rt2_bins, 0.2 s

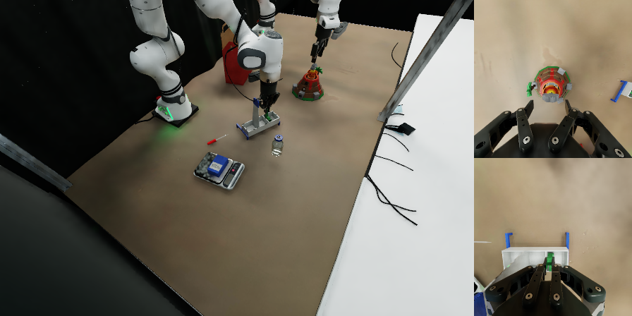R 462 -346 95, 1 0 -100, 46 89 0, 13. L 554 35 206, -1 0 -100, -11 -99 0, 75. Camera 811 -1087 771, -37 48 -80, 84 54 -6

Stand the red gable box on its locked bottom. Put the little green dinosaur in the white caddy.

0 128 128 128 128 128 128 247 128 128 128 128 128 128 42
